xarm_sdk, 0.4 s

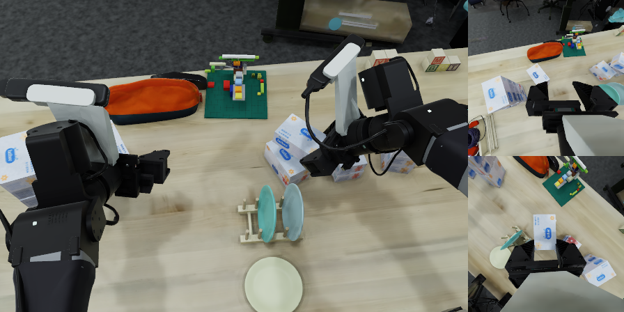R 367 -104 148, 39 42 -82, 71 -70 -3, 56. L 358 236 218, 76 -16 -64, -21 -98 -1, 79. Camera 19 90 768, 49 -5 -87, -11 -99 0
right.set_servo_cartesian([367.4, -103.9, 148.3, -178.1, -35.0, 44.3])
right.set_gripper_position(512)
left.set_servo_cartesian([357.6, 235.9, 217.8, -179.3, -50.5, -12.8])
left.set_gripper_position(723)

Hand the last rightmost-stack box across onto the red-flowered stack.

right.set_servo_cartesian([386.0, -129.1, 133.4, -179.8, -33.0, 24.1])
right.set_gripper_position(387)
left.set_servo_cartesian([377.3, 283.4, 169.9, -180.3, -48.6, 23.3])
left.set_gripper_position(730)
